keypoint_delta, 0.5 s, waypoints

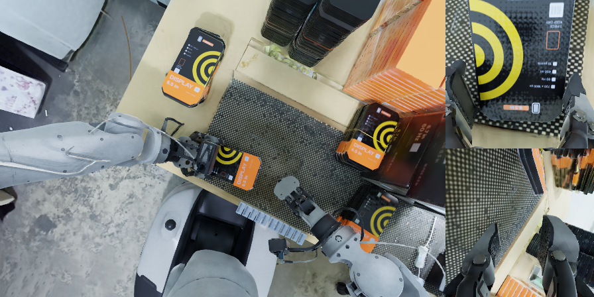R 143 600 -106, -57 57 59, -36 -82 45, 41. L -22 677 -46, 79 58 -20, -28 5 -96, 91. Camera 708, 0 100 -3, 100 0 0

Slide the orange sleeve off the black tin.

R466520500486475520480476489 L500500500505500515496501485
